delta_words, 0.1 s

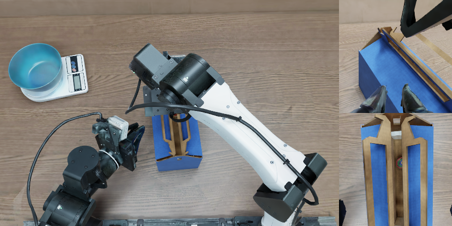R 4 636 271, -5 95 31, 100 3 8, 90. L -85 668 213, 55 31 77, 83 -25 -50, 13. Camera 900, -1 93 36, 100 1 0

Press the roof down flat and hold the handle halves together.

R right 1 down 3 away 2 tipaway 1 ccw 1 tipright 2 open 1 L right 10 down 8 near 17 tipaway 8 cw 11 tipleft 5 close 3
